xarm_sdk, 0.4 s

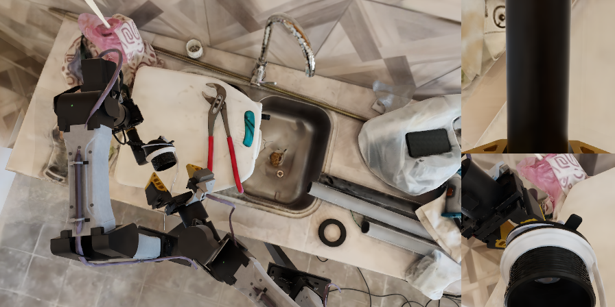R 248 208 273, 71 69 -15, 43 -59 -69, 93. L 356 392 211, 12 24 -96, 65 -76 -10, 27. Camera 258 67 858, 12 3 -99, 26 -97 0
right.set_servo_cartesian([248.0, 208.4, 273.0, -102.6, -45.3, -36.7])
right.set_gripper_position(840)
left.set_servo_cartesian([355.7, 391.7, 210.6, -173.8, -14.4, 39.1])
left.set_gripper_position(244)

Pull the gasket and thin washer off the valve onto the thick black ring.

right.set_servo_cartesian([247.2, 211.8, 249.0, -102.4, -47.5, -38.8])
right.set_gripper_position(846)
left.set_servo_cartesian([355.9, 391.5, 210.8, -173.9, -14.4, 39.0])
left.set_gripper_position(0)
